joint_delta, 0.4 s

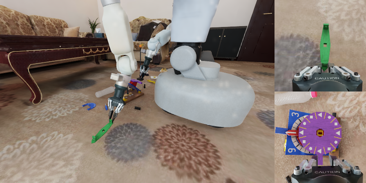R joints -9 53 -68 104 128 4 52, 353 -17 171, 24 26 -94, -14 -94 -30, 29. L joints -23 -46 138 -96 117 -36 19, 240 499 96, 8 43 -90, 98 14 16, 16. Camera -126 840 474, 47 -78 -41, -86 -52 0

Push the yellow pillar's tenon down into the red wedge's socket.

R454375476585360547499507 L366588433365250504609484
